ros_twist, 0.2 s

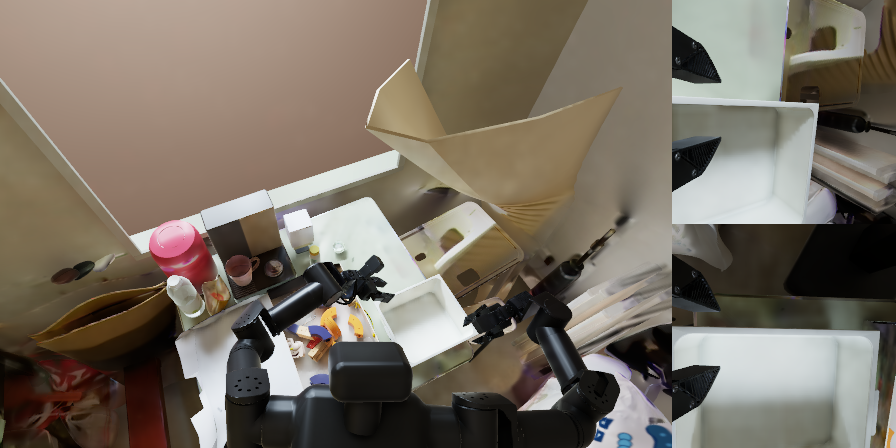R 376 -396 187, -2 30 -96, 87 48 13, 50. L 513 -108 184, 26 -67 -70, -87 -48 13, 50. Camera -106 42 1516, 56 4 -83, 7 -100 0

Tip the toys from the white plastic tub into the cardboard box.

right_twist: {linear: {x: 0.002, y: 0.000, z: -0.003}, angular: {x: 0.00, y: 0.00, z: 0.00}}
right_gripper: {position: 0.050}
left_twist: {linear: {x: -0.002, y: 0.001, z: -0.008}, angular: {x: 0.01, y: -0.01, z: -0.01}}
left_gripper: {position: 0.050}
